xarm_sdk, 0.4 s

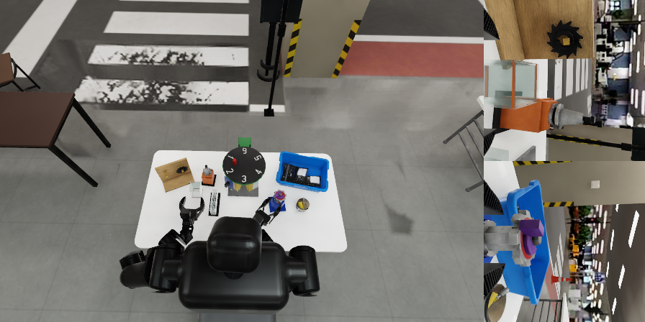R 423 -210 117, 78 -62 -1, -62 -78 -1, 53. L 456 259 95, 98 -3 -18, -3 -100 1, 89. Camera -106 -16 1473, 51 0 -86, 2 -100 1
right.set_servo_cartesian([423.3, -210.3, 117.1, -136.1, -89.3, -82.5])
right.set_gripper_position(481)
left.set_servo_cartesian([455.5, 259.3, 94.7, 177.0, -79.7, 1.4])
left.set_gripper_position(799)

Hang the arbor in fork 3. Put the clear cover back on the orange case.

right.set_servo_cartesian([427.3, -211.6, 116.3, -94.7, -89.5, -123.8])
right.set_gripper_position(489)
left.set_gripper_position(795)
